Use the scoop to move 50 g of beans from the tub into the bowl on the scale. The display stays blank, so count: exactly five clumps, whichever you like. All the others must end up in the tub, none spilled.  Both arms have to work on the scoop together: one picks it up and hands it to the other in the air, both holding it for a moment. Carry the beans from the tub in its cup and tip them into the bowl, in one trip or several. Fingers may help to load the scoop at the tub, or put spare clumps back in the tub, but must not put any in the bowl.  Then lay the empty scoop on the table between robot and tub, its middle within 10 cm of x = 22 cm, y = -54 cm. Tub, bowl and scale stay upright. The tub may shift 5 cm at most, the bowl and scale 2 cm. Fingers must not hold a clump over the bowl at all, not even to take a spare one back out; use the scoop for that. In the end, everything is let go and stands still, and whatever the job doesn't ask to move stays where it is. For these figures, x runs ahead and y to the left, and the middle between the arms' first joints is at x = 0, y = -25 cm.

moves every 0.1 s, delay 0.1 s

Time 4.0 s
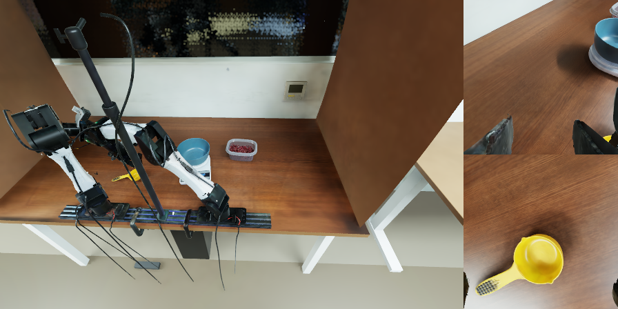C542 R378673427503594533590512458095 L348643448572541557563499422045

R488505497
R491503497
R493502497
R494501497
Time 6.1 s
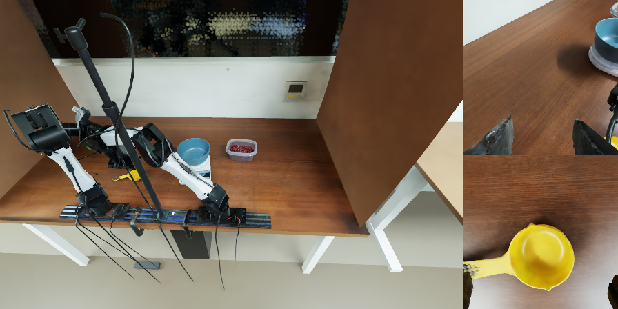C542 R374683424501596528600501491089 L348643448572541557563499422045

R503489502499471497500
R503489502499471497500
R503488503499471497500
R504488505499471497500
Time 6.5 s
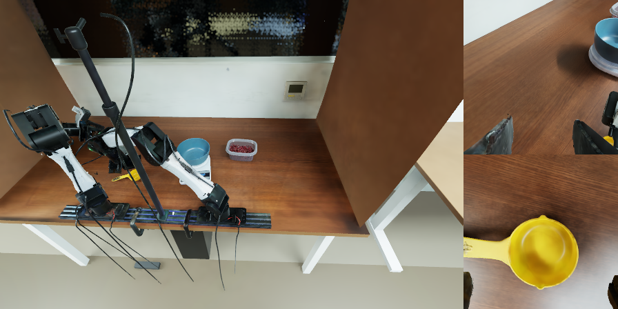C542 R374685422499597526598496520089 L348643448572541557563499422045

R504489506499472497500
R504489506499472497500
R503489505499472497500
R503489505499472498500
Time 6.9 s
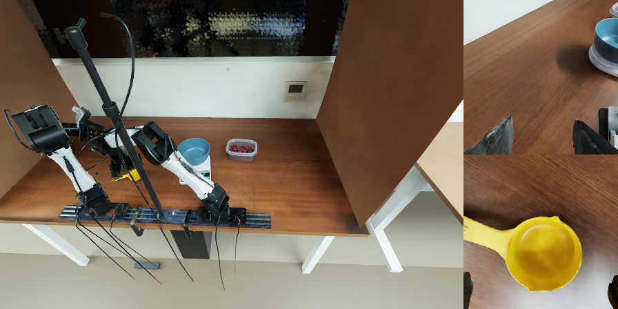C542 R374688422498597522588491546089 L348643448572541557563499422045

R503490505499472498500
R504490505499471498500
R502491505499473498500
R502492505499474498500
